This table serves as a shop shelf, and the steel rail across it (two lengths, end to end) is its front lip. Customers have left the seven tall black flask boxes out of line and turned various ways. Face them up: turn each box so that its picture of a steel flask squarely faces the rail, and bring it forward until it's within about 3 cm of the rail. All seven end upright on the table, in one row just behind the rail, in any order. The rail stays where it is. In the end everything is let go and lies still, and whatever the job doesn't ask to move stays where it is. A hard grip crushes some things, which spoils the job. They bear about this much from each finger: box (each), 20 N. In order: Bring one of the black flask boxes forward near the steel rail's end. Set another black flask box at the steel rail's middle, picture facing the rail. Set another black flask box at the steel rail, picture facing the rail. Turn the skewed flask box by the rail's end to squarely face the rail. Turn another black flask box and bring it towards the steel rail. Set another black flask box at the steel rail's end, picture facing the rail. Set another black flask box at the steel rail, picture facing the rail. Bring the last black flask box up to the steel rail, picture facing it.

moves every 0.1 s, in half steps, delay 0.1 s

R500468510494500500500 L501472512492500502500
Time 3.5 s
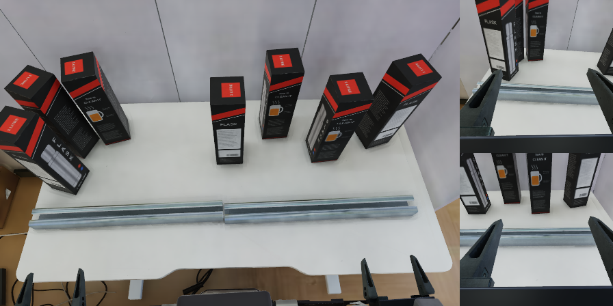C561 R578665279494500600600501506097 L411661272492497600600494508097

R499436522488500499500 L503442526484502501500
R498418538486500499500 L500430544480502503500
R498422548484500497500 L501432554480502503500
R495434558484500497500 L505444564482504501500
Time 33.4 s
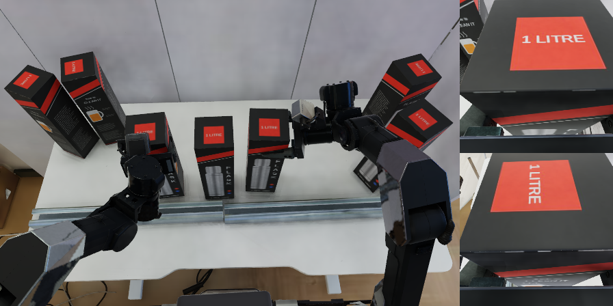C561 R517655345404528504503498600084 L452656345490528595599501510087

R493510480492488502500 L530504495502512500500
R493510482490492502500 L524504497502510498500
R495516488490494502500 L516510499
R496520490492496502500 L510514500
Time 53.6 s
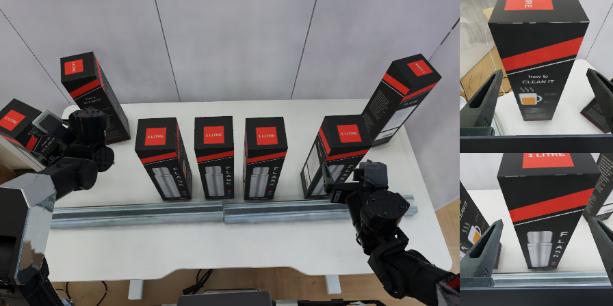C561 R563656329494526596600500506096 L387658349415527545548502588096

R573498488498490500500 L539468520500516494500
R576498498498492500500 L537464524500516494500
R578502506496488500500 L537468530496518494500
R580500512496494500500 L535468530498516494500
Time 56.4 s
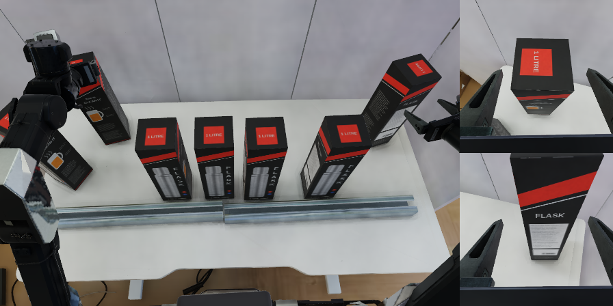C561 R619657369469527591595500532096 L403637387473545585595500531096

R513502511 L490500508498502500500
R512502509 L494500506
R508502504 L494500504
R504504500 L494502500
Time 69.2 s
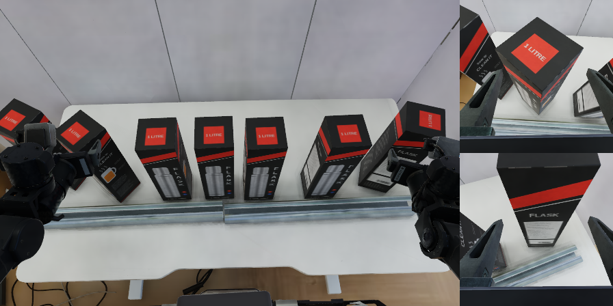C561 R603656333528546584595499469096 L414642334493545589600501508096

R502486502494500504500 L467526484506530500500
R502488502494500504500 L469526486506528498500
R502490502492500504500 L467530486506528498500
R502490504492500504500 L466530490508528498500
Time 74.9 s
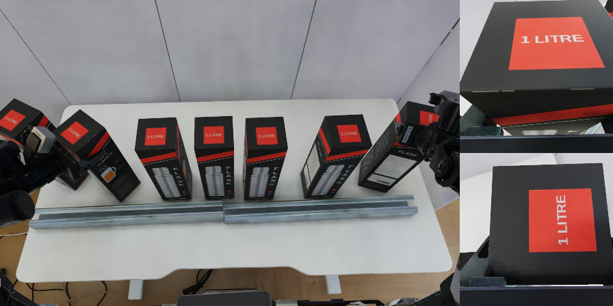C561 R609655352523562574595500470084 L414660347559527576579501439087

R500500500500500500494 L500500500500500500494
R500472500500500500494 L500472500500500500504
R500444500500500500504 L500444500
R502450502 L500448500
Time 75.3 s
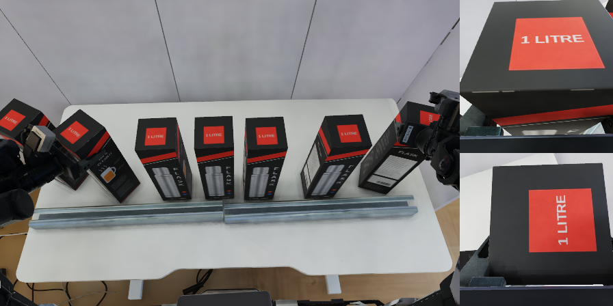C561 R609655351523565572595500470084 L414659347558529576579499439087

R504458510510502496500 L500458502510502502500
R502470508510502498500 L500472502508502502500
R502474508510500498500 L500478500506502500500
R502474508510500498500 L500478502508500500500
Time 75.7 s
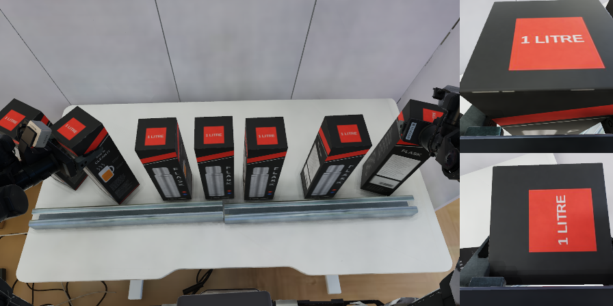C561 R609652351523566571595499469084 L414656347558530575580497440087

R502474508510500498500 L500476502510500502500
R502478506508500498500 L500482500506500502500
R500482502 L500490500
R500488500 L500494500
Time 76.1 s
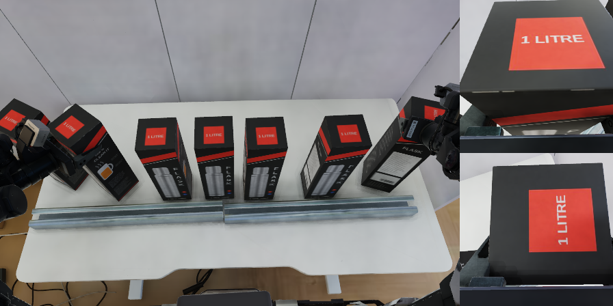C561 R609650351524564573595499469084 L414654347558528576580499439087

R500494500 L500498500
hold
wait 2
R500500502500516500500 L502498504502486500500
R502498504500530500500 L502496506500470500500
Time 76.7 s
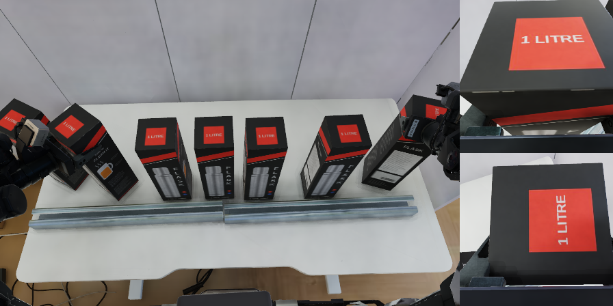C561 R610649351526563573594500467084 L413654348556528578581500441087

R496502506498532498500 L510496498500468500500
R494508506498532500500 L514498495500468500500
R494512506496534500500 L512502493502466500500
R496512504496534498500 L510504490502468500500
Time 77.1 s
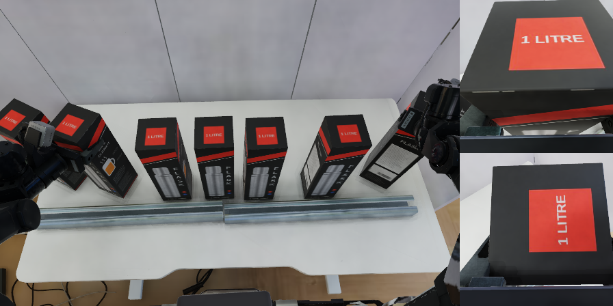C561 R610648352544562565583501444084 L413653348534528590593500464087

R496516504496532498500 L511506487500468500500
R496520500496534498500 L509508484500466500500
R496524498496534498500 L511510481502468500500
R496524498494530498500 L511512481502472500500
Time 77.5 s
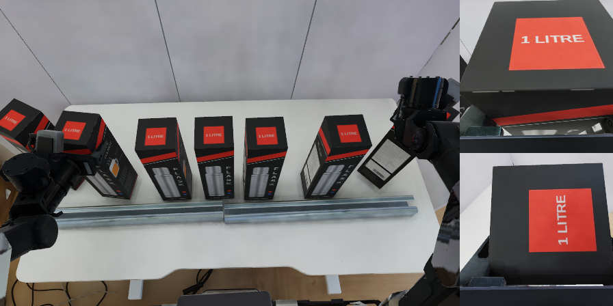C561 R610650352559561552565501424084 L413655346510529595599500490087

R498520498494520498500 L509510484500482502500
R500514498494512498500 L506504490502490502500
R502512496496510498500 L502502492502490500500
R502514494496506498500 L502506496502494500500
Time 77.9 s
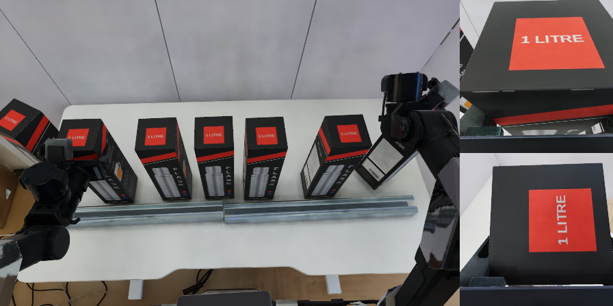C561 R610652352566561544555501416084 L414657343498529596600501502087

R500520496494502498500 L502510498
R500524494494502498500 L500514502
R502524494494502498500 L498520502
R502522494494500498500 L498516502
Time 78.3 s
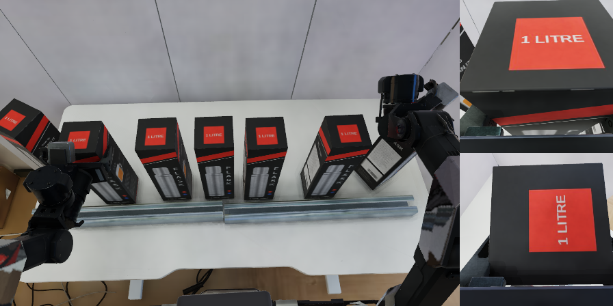C561 R610654352566562543554501416084 L414659342497528596600501503087

R502514494494500498500 L498508500
R502510494 L498504500
R502508494 L498504502
R502508494 L498504502
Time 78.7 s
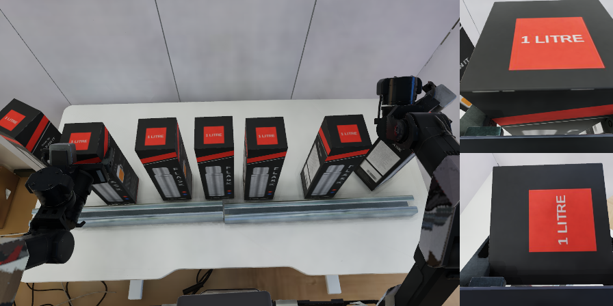C561 R609655352566561543554501416084 L414660342497528596600501503087

R502510494 L498504500
R502510494 L498504500
R502508494 L500504500
R502508494
R502508494
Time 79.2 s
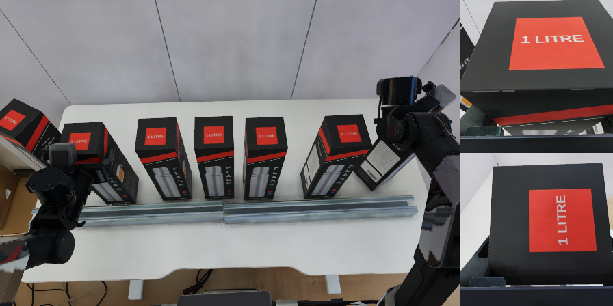C561 R610655352566561543553501416084 L414660342496527596600501504087

R502508496
R500506498
R500504498
R500504498
R500504498
hold
R500502498500500498514 L500502500500500500514
R500502500500500498514 L500502500500500498511
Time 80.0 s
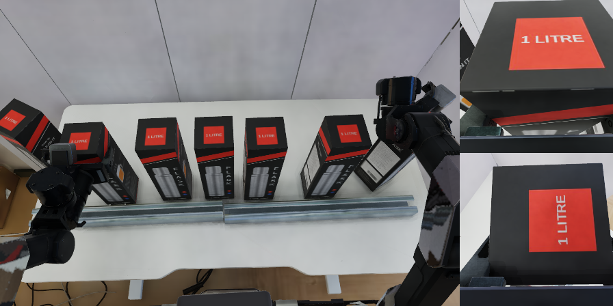C561 R610655352567561542553500415086 L414659343496527596600501504088

R496502502502500502508 L500506498498500500507
L500510498
L500508498
L500506498
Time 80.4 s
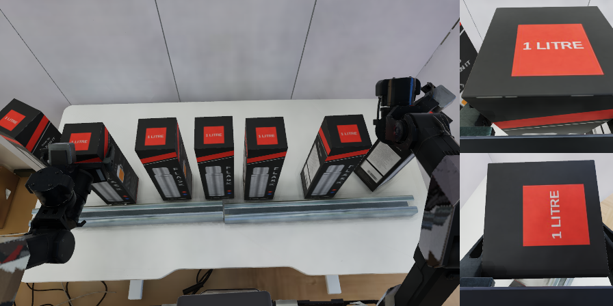C561 R610655352568560541553499415096 L414659343496526597600501504096

R496492500 L501504488
R490482498 L501500478
R482460491 L502494454
R475442489 L503490436
